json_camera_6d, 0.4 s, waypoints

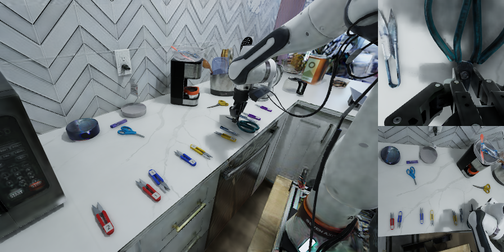R 234 -32 918, -5 85 52, -67 36 -65, 19. Camera 478, 5 -84 -53
{"arm": {"position": [0.234, -0.032, 0.918], "rotation": [0.743, 0.385, -0.548, -0.667, 0.359, -0.653], "gripper": 0.019}}

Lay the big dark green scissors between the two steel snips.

{"arm": {"position": [0.236, -0.036, 0.927], "rotation": [0.723, 0.395, -0.567, -0.690, 0.361, -0.627], "gripper": 0.001}}
